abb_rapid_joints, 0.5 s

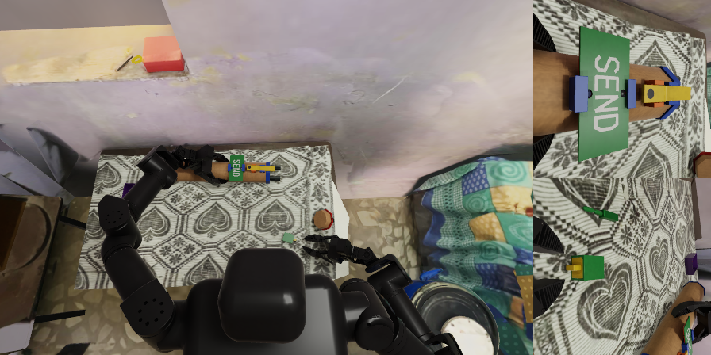R joints 50 -42 -9 -125 -11 -3 49, 214 -168 33, 29 83 -47, 94 -33 -1, 27. L joints -70 41 -91 -61 39 -5 -60, 522 138 37, -4 -71 -71, -100 6 0, 78. Camera 72 -13 1153, 35 -1 -94, -4 -100 -1
T_ROB_R: MoveAbsJ [50.0,-42.1,-9.3,-124.6,-11.1,-3.3,49.3], vmax, fine, tool0;
T_ROB_R: g_MoveTo 27.1;
T_ROB_L: MoveAbsJ [-70.2,41.2,-91.4,-60.9,38.7,-5.0,-60.0], vmax, fine, tool0;
T_ROB_L: g_MoveTo 77.9;

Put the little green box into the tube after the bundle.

T_ROB_R: MoveAbsJ [44.2,-40.9,-2.6,-123.8,-8.2,-0.3,47.2], vmax, fine, tool0;
T_ROB_R: g_MoveTo 25.8;
T_ROB_L: g_MoveTo 61.6;
